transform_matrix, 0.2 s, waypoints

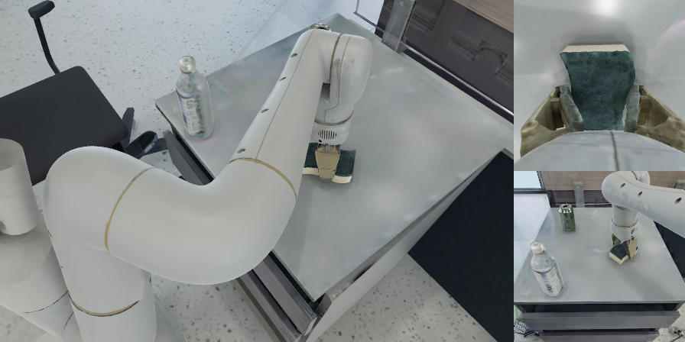R 573 -127 19, 8 -9 -99, 78 63 1, 65. Camera 170 -408 669, 34 45 -83, 80 -61 0
matrix: -0.622 0.779 0.082 0.573 0.773 0.628 -0.092 -0.127 -0.123 0.007 -0.992 0.019; gripper: 0.065

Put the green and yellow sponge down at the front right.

matrix: -0.624 0.778 0.075 0.573 0.772 0.629 -0.091 -0.128 -0.118 0.001 -0.993 0.018; gripper: 0.025
